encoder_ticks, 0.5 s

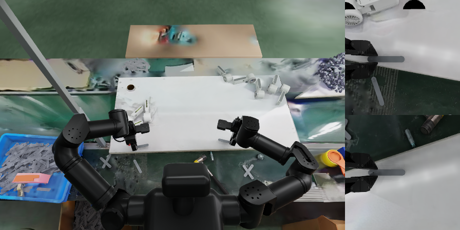R joints -63 -68 75 -119 -5 68 70, 421 -333 32, 0 0 -100, 96 -28 1, 15. L joints 49 139 28 -114 69 43 -28, 400 258 35, 0 0 -100, -98 -19 0, 15. Camera -98 33 1222, 52 0 -86, -2 -100 -1
1328,1273,2898,694,1990,2818,2845,15,2603,3626,2371,754,2830,2534,1731,15

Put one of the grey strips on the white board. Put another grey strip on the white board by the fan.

1374,1325,2843,740,1945,2919,2786,1,2674,3649,2404,836,2779,2507,1691,0
